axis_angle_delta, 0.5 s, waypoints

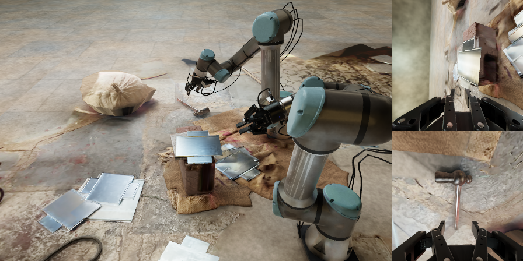R 484 -642 114, 28 -37 -88, 81 59 0, 61. L 285 63 289, 90 12 -42, -42 -6 -91, 27. Camera 449 1071 908, 1 -85 -53, -100 -1 0

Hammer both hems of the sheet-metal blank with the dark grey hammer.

right position: 0.0 0.0 -3.3; rotation: 0.79 0.61 -0.01 10.5; gripper: 6.2
left position: 0.1 0.1 -0.6; rotation: 0.28 -0.96 0.00 1.6; gripper: 2.6
